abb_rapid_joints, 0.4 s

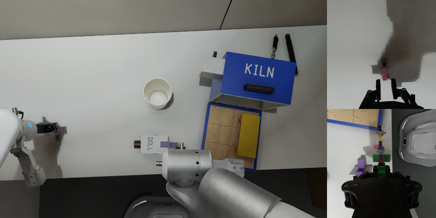R joints 107 5 -131 -75 -110 -45 -37, 435 -28 116, 0 0 -100, -100 1 0, 14. L joints -83 39 107 -50 41 -51 -35, 528 378 58, 11 1 -99, -26 97 -2, 21. Camera 444 10 866, 19 1 -98, 1 -100 -1
T_ROB_R: MoveAbsJ [106.6,4.9,-131.1,-74.9,-109.9,-45.5,-36.9], vmax, fine, tool0;
T_ROB_R: g_MoveTo 13.8;
T_ROB_L: MoveAbsJ [-82.9,39.2,106.9,-50.1,40.8,-50.7,-34.7], vmax, fine, tool0;
T_ROB_L: g_MoveTo 20.6;

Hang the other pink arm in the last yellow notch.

T_ROB_R: g_MoveTo 0.0;
T_ROB_L: MoveAbsJ [-80.1,36.5,107.3,-45.5,43.6,-50.0,-30.4], vmax, fine, tool0;
T_ROB_L: g_MoveTo 20.5;
